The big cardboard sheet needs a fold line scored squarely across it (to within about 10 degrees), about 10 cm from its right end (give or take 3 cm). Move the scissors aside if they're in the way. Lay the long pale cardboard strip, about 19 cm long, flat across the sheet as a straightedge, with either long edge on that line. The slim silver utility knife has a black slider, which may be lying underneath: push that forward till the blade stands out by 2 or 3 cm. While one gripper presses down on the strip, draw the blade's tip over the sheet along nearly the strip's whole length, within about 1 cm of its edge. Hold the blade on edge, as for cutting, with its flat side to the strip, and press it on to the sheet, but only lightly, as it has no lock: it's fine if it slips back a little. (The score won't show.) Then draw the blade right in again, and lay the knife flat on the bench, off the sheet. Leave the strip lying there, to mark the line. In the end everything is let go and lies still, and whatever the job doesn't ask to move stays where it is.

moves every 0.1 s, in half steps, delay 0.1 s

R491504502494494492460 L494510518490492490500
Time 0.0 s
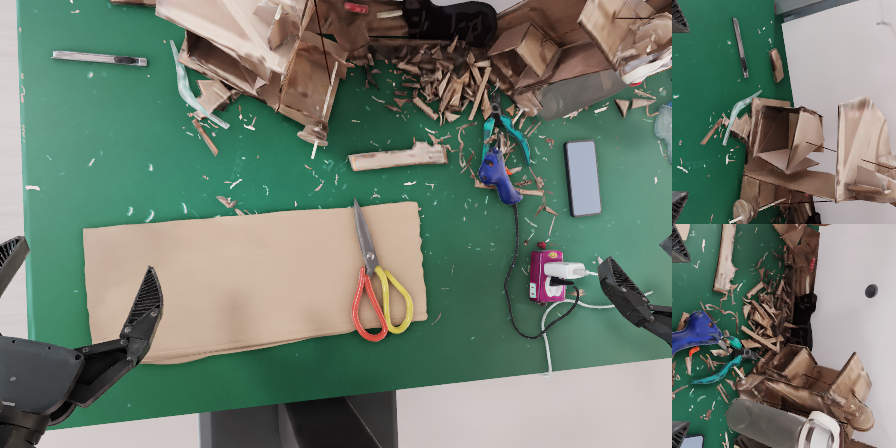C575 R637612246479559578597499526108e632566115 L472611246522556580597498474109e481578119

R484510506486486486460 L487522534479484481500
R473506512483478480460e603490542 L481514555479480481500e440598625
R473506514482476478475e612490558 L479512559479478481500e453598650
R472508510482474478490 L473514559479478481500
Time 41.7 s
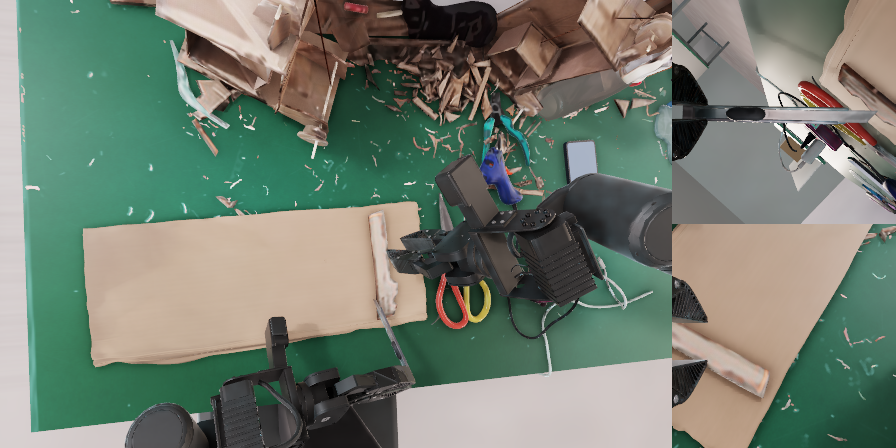C575 R569650240474597498583523551030e659571220 L569643195598517507509420560012e466590141

R470476504487556487500e475534495 L480496654579512505490
R471478503491546492500 L483492633568510504490
R477482501495536494500 L487490612558510504490
R486488501497520497500 L495490563534506500490
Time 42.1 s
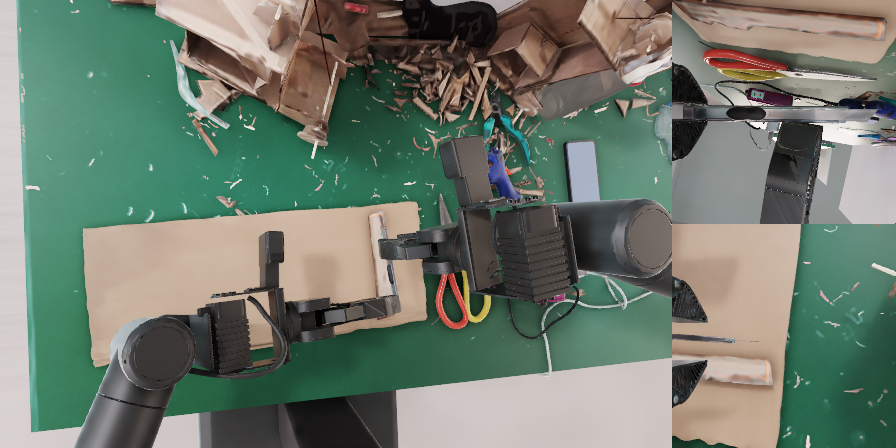C575 R565647242484599498598516512030e654576220 L564646224598518508518402508012e465598158

R490492498e500484516 L501486530514502499490
R496496501e506480516 L505490503
R502496506 L504490502
R500496503 L504490502
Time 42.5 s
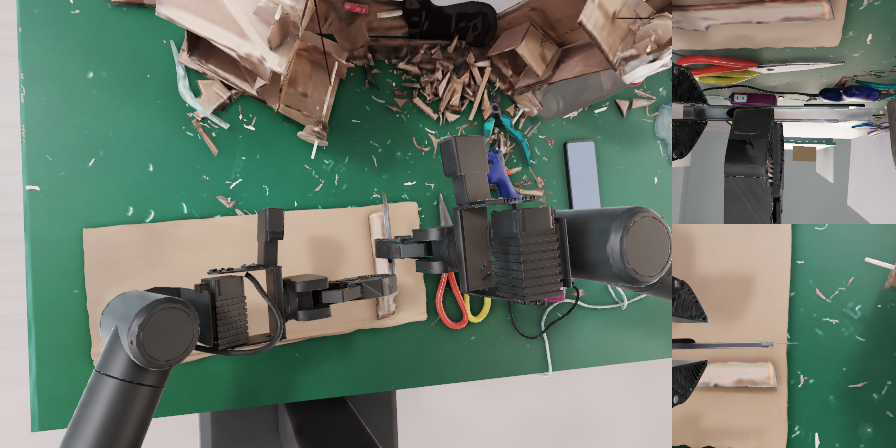C575 R563646241484599498598516510030e653575221 L564645227598518508518402503012e465599162

R498496504 L504490502
L504490502
L504490502
L504492502
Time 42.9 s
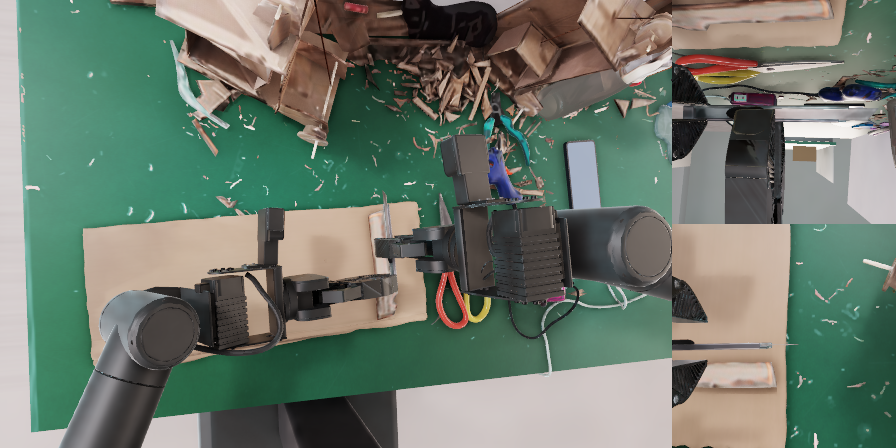C575 R563646242484599498598516510030e653575221 L564645227598518508518402502012e465599163

L503492500
L503496500
hold
hold
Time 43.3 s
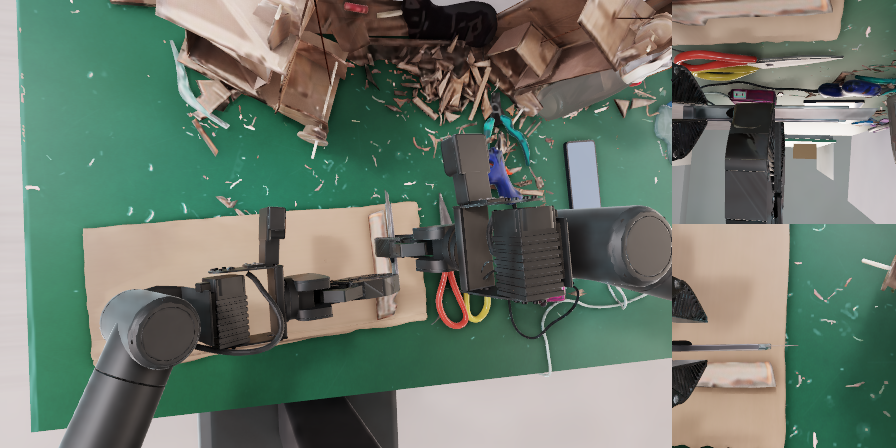C575 R563646242484599498598516510030e654575221 L564644227598517508517401502012e465599163

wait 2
R510502502
R517506504
R518504506
R514502504e512478508
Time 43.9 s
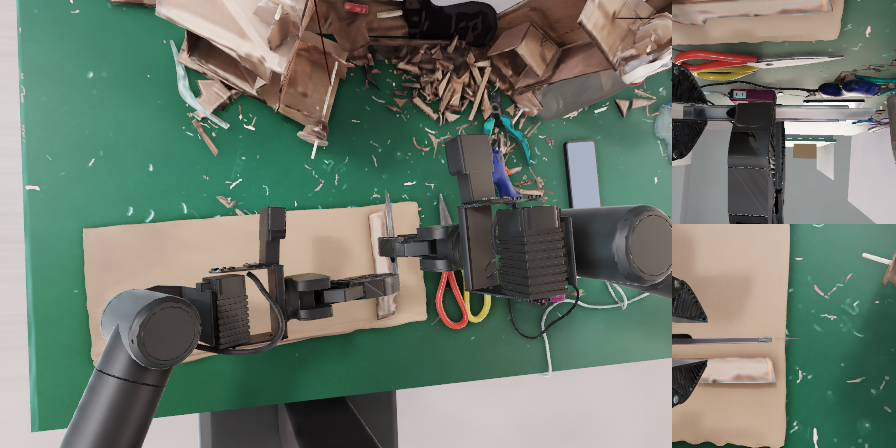C575 R565646242484599498598517510030e655574221 L564644227598517508517401502012e465599163

R508502504e508480509
R507502505
R505502503
R505502503
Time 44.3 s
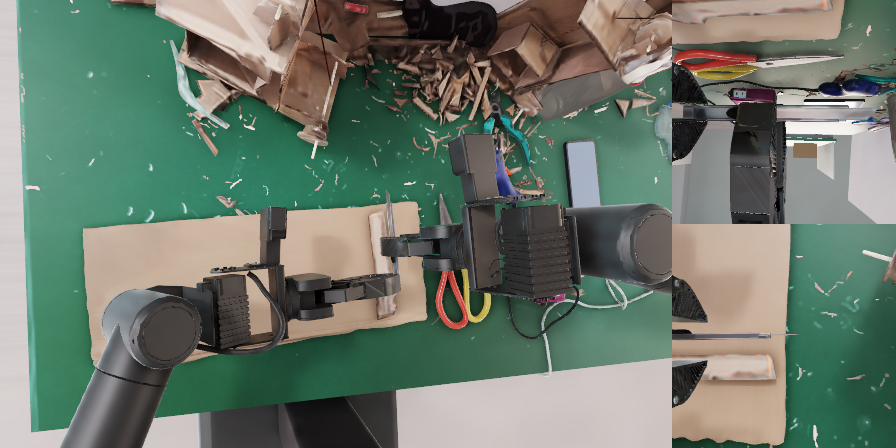C575 R566646242483599498598517510031e656572222 L565644227598517508517401502012e465599163

R505502503
R505502503
R504502505
R503502503
R503502503
R505502491
R505500481
R507500471
R506502464 L498500504
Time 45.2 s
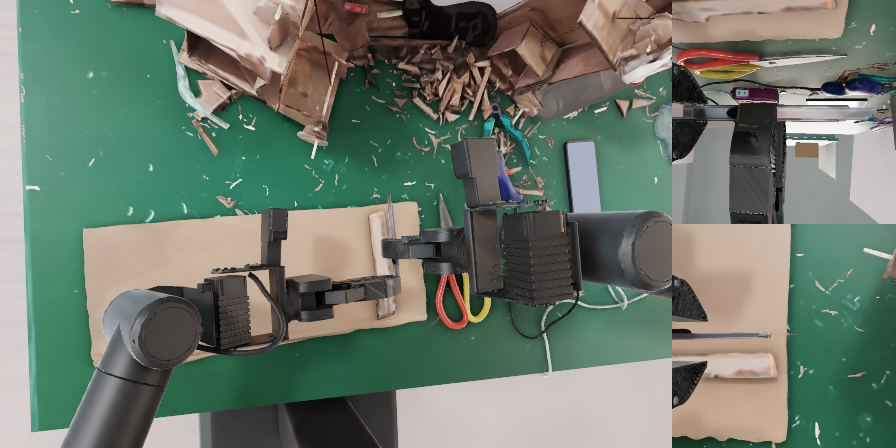C575 R566646240483599499598517509032e657571221 L565644227598517508516401502012e465599163

R505502462e512490495 L497500505
R505502462e512486498 L497502505
R505502475 L497500505
R503502485 L496500508
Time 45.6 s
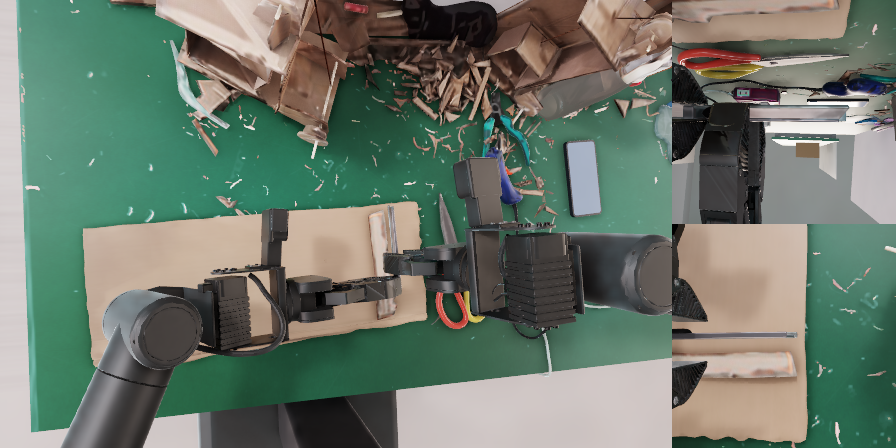C575 R567646235483599499598517510032e659570220 L565644226598517507517401502012e465599163

R502502493 L496500508
R502502493 L496500508
R502502493 L496500508
R502502493 L496500508
R502502493 L496500508
R502502493 L496500508
R495490497 L496502508
R489480499 L496504508
R514450504 L496508508
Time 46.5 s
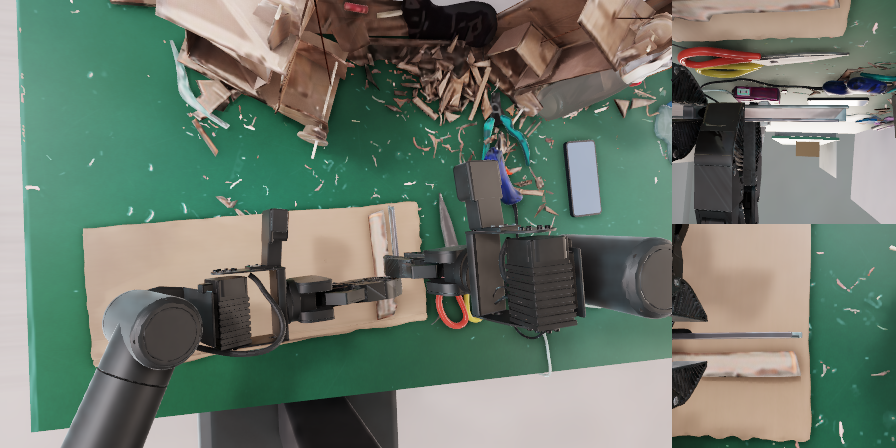C575 R567645235485599498598516509032e661568219 L565643227598516508516401502012e465599163

R542426507 L495514507
R587434514e576416463 L498514520503502516490
R614450512e586406437 L500516531503504532490
R624462512 L500504544507502536490
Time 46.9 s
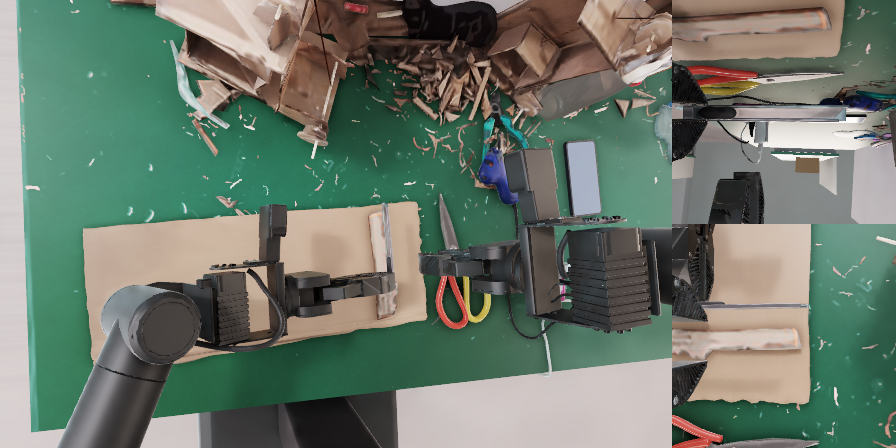C575 R583634237484599498598516510032e670557214 L564648229595529506529404502012e466600165

R614466509 L499504545507502536490
R575476506 L500504544505504537490
R541484505 L501504546506506539490
R509492498 L503504544505508540490
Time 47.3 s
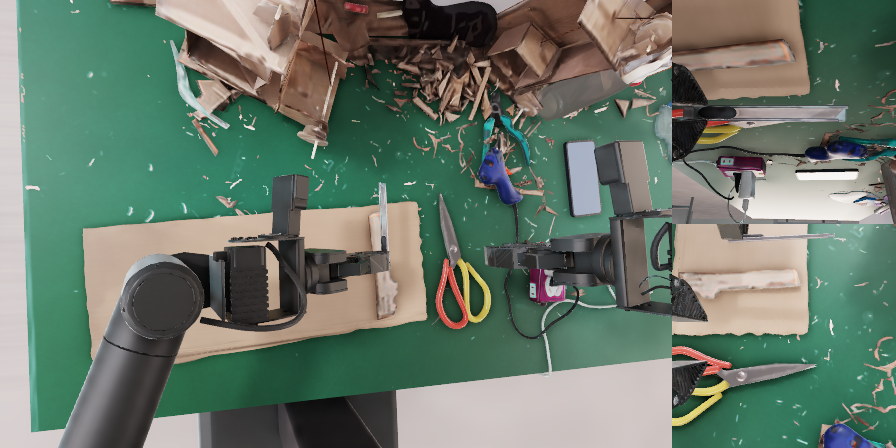C575 R600629239485599499598515510032e679545203 L562651238583556505556417498012e469602173

R499496498 L504506543505508540490
R492498496 L504508549504508543490
R492498496 L504510549503508544490
R492498496 L505510556502510550490
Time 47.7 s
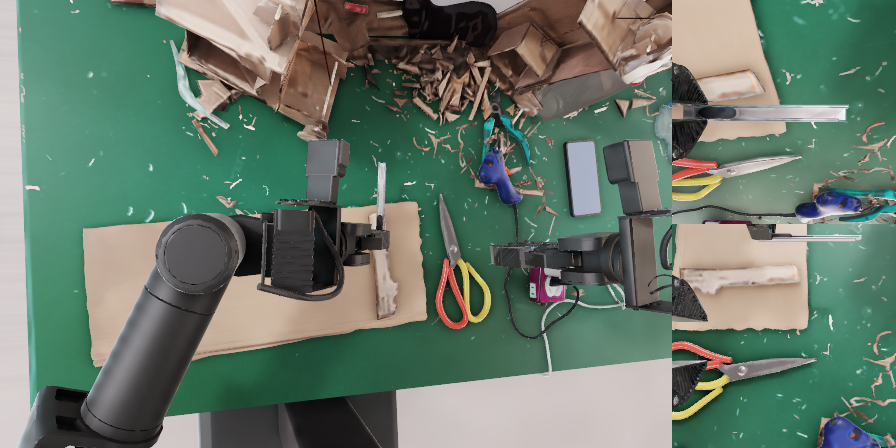C575 R601629239485599499598515509032e680544202 L561654247561580503580440493012e475603188

R492498496 L503514557502512558490
R493498495 L506510560500514557490e546468628
R495498497 L506510557501514554490e538448637
R496498498 L496516555501514554490
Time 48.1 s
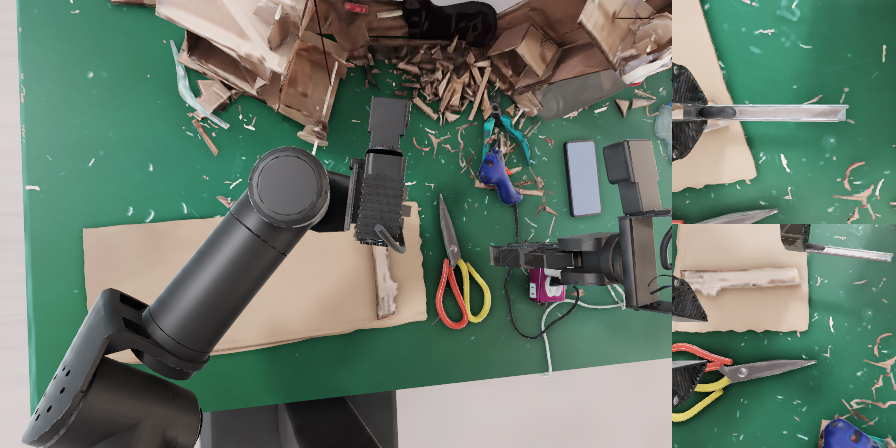C575 R601629239484599498598516509032e680544202 L560657256529596498595471488012e483599207

R496500498 L497516547498514548490
L493526542501508533490
L491536536504504520490
L497546513499502508490e515472531
